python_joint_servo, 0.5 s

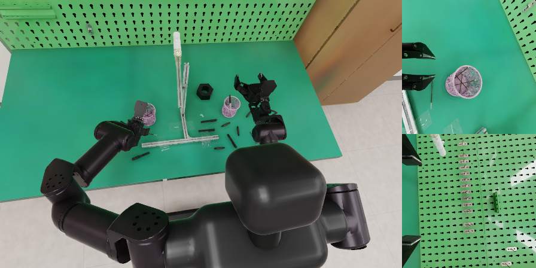R joints -12 -3 1 -86 -9 5 2, 662 -228 325, 100 8 4, 8 -99 -9, 112. L joints -47 55 -72 -92 76 38 32, 536 305 133, 62 6 -79, -25 -93 -27, 27. Camera 7 184 1154, 40 -17 -90, -15 -98 11
right.servo_j([-0.210, -0.049, 0.020, -1.494, -0.157, 0.095, 0.026])
right.gripper.move(0.112)
left.servo_j([-0.823, 0.958, -1.263, -1.598, 1.328, 0.657, 0.563])
left.gripper.move(0.027)

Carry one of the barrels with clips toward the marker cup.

left.servo_j([-0.943, 1.123, -1.519, -1.639, 0.680, 0.638, -0.420])
left.gripper.move(0.028)
